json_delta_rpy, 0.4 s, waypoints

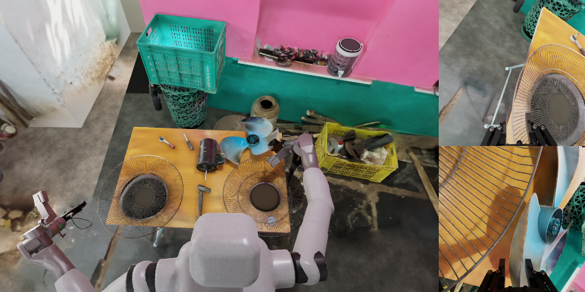R 650 -312 80, 48 37 -80, 60 52 60, 28. L 354 627 172, 72 -14 -68, 21 -89 41, 27. Camera -83 10 1318, 52 -2 -85, -7 -100 -1

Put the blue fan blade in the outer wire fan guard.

{"right": {"position": {"x": 9.2, "y": -6.4, "z": -4.6}, "rotation": {"roll": 5.6, "pitch": -13.1, "yaw": -1.7}, "grip": 0.50}, "left": {"position": {"x": 0.0, "y": -0.3, "z": -0.3}, "grip": 0.37}}
